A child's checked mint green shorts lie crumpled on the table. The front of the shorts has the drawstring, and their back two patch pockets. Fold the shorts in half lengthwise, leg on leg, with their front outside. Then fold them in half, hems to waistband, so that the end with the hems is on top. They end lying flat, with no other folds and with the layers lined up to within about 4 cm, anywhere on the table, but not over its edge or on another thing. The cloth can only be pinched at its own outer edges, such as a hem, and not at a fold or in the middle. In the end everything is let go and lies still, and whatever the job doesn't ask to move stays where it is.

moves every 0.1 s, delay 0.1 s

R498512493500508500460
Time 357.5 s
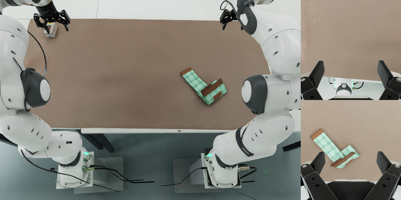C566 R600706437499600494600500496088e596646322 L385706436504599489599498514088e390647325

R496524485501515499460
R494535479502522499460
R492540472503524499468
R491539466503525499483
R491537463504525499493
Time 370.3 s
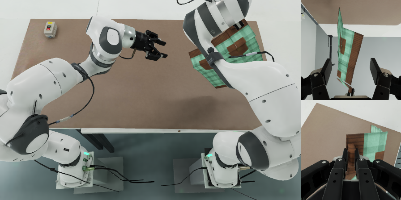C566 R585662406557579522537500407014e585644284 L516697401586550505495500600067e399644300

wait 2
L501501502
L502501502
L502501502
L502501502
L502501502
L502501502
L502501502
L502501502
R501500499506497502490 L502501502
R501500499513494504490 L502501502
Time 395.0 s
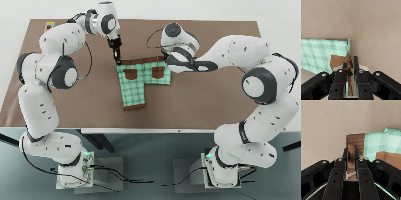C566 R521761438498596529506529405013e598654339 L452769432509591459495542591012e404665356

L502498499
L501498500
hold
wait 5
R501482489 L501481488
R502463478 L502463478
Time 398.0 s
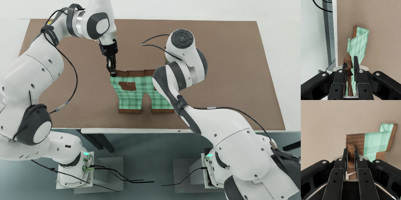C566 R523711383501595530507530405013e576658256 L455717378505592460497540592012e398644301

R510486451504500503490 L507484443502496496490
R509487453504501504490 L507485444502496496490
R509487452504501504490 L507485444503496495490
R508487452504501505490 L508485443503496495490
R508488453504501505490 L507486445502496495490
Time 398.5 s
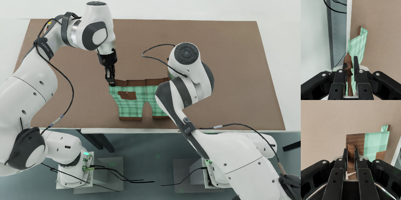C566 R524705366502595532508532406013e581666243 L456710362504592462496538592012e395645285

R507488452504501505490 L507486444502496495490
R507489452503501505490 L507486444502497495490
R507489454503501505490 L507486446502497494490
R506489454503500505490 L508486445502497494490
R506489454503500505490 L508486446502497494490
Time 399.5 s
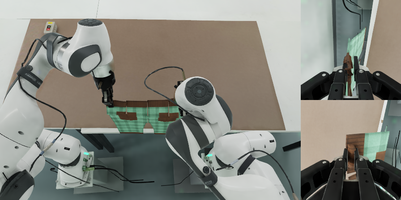C566 R527696338501593536507536407013e594682228 L457699333504594466495534594012e389653263

R500495479501500504490 L505496471500498494490
R500495481501500504490 L505497473500498494490
R500496483501499504490 L505498475500498494490
R500496484501499504490 L505498477500498494490
R500497485501499504490 L505499478500498494490
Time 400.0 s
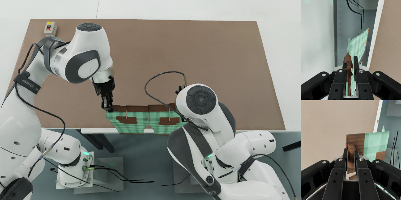C566 R528694333502593536507536407013e595684227 L458697328503594467494533594012e388655259

R500497485501500504490 L505498478499498494490
R500497486501500504490 L504499479499498493490
R499498489501499504490 L504499481499498493490
R499499491501499504490 L504500484500498493490
R499500493501499504490 L504501485500498494490
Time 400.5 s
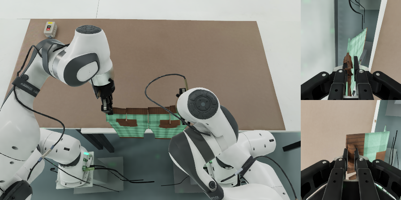C566 R528693330501593537507536407013e596685226 L458696326503594467494533594012e387656258

R499501494501499504490 L504501486499498494490
R499501494501499504490 L504502486499498494490
R499501494501499504490 L504502486499498494490
R499501494501499504490 L502501488500498494490
R500502496501500503490 L501500493501499495490
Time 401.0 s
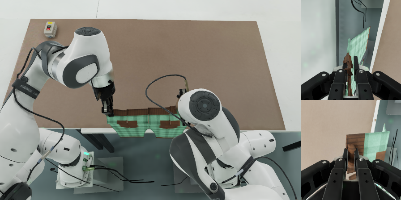C566 R527692329499593537506537407013e597686226 L459696323506594466494535594012e386657256

R501504499 L500500497501499496490
R501504502
R501503503 L502501503
R499501504 L503500504
R498499504 L503500503
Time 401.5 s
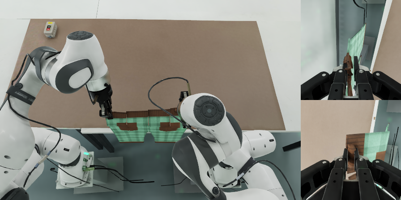C566 R528694328498593537505537407013e597689224 L458697321510594467494534594012e384660253

R498498503 L502499502
R498498503 L502499502
R498498503 L502499502
R498498503 L502499502
R498498502 L502499502
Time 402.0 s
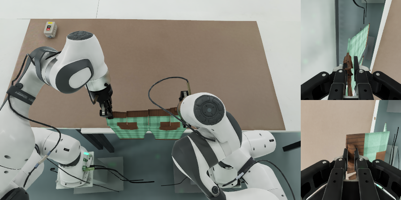C566 R528693328498593538505538408013e597689224 L458697322510594467494533594012e384659253

R498499501 L502499502
L502499502
L501498501
L501498501
L501498500
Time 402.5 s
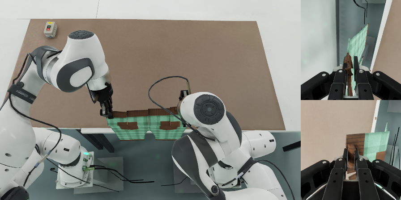C566 R528693329498592538505538408013e596689224 L459697322510594466494534594012e384659254

hold
hold
hold
hold
hold
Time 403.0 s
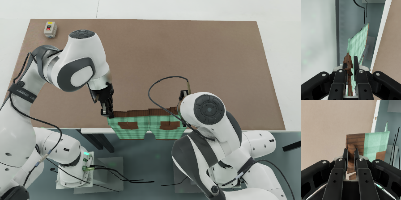C566 R528693329498592538505538408013e596689224 L459696322510594467495534594012e385659254

hold
hold
hold
hold
hold
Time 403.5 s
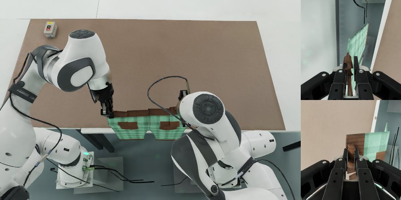C566 R527693329498593538506538408013e596689224 L459696322510594467495534594012e385659254

hold
R501505499 L498505500
R501509499 L498509500
R501512499 L499513500
R502515499 L499515500
R502516500 L499516501
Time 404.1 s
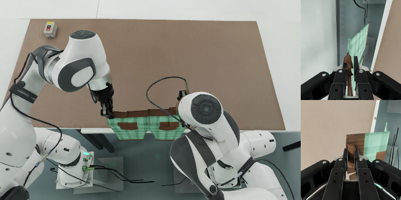C566 R527694328499593537506537407013e596689224 L459698322509593466495535594012e385659254

R503516500 L500516502
R503516500 L500516503
R504515500 L501515503
R504512499 L501512503
R504509498 L501510502502500498490
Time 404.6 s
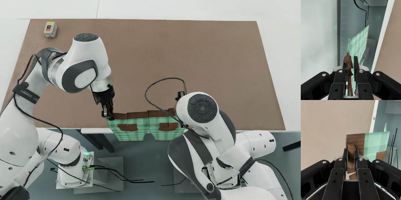C566 R526698329499593536506536407013e596689224 L459701322507593464494536593012e385659254

R504507498 L501508502503500498490
R504506498 L501507502503500498490
R505506498 L501506502503500498490
R505506497 L501506502503500498490
R504504497 L500506502502500498490
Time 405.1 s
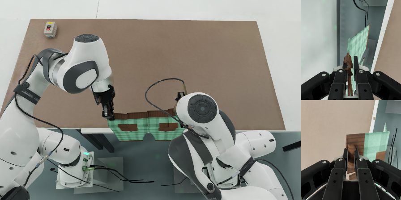C566 R527699329499593536507536407013e597690224 L459702322508593465493535593012e385659254

R503502498 L499504500
R502500500 L499502499
L499501498
R500498501 L499499498
R499498501
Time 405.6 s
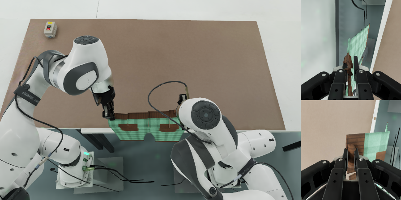C566 R528700328498592538505539408013e598693223 L459703322509594466494534594012e385660253

R499498501
R499498501
hold
hold
L500499502
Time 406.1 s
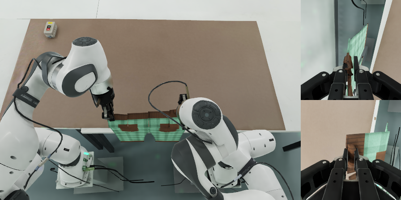C566 R528700328498592538505538408013e598693223 L459703322509594467494534594012e384660252

L500499502
L500499502
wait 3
R497507512 L500507513
R497514525 L499515526
R497520535 L498520535
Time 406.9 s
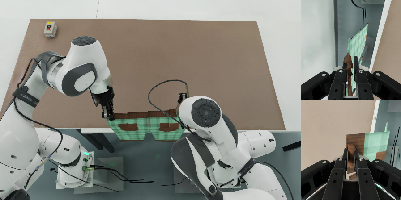C566 R527700330497593538504538408013e597691223 L459704324511594468494533594012e386660253

R497527542 L496525541
R498531544 L495526544499502502490
R498531542 L494526544499502503490
R499530542 L492525545500502504490
R498529541 L492525546500502505490
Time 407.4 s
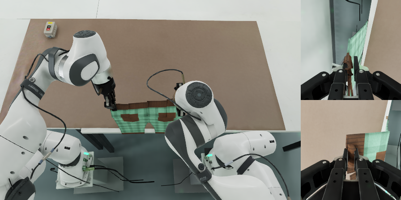C566 R526708346498593537503537407013e591685227 L459712339514593467494535594012e390655260

R498528539 L492524544500503505490
R498528540501497498490 L492524544500503506490
R498528541501497498490 L492524545500503506490
R498527539 L493522544500503506490
R498527539500498499490 L495521545500503505490
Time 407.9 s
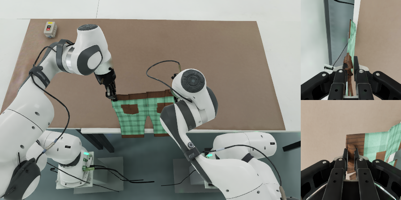C566 R525716362498593538504538407013e583677233 L457721354514593467493535594012e394650271

R497528540499498499490 L496520547499504505490
R497527538499497499490 L496519545499504505490
R496528539498497498490 L496520546498504505490
R495528539498497498490 L497521548498504505490
R494525537498497498490 L498521546498504505490
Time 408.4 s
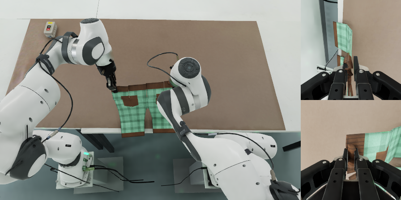C566 R526726379498593536503536407013e575667245 L455730370515593465493536593012e398645286

R492524538498497499490 L498522547498504505490
R490524539498496499490 L498523548498504505490
R490523537498496499490 L498522546499504505490
R490526537498496499490 L498524546499505505490
R490527538498496498490 L498526547498505505490
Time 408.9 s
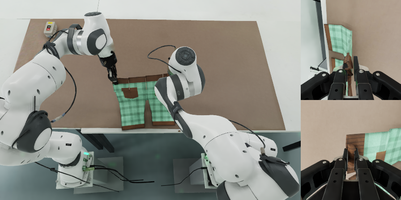C566 R525733392498594534502535406013e569659258 L454736383515592464492537592012e399644302

R491528538498496498490 L499527547498505504490
R491529538498496497490 L499529548498504504490
R492530539499495497490 L500531548498504504490
R491530539499495497490 L500531548498504504490
R491530538499495497490 L500531548498504503490
